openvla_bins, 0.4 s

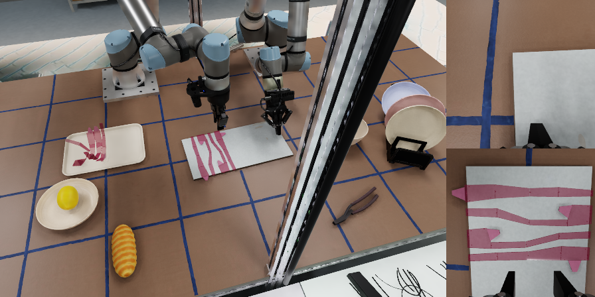R -15 -87 1099, 1 67 74, -30 -71 64, 36. L 220 -64 1245, 14 96 24, -97 18 -17, 0. Camera 918, 0 -67 -75

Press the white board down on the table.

124 141 125 131 127 129 102 128 129 129 128 128 128 0
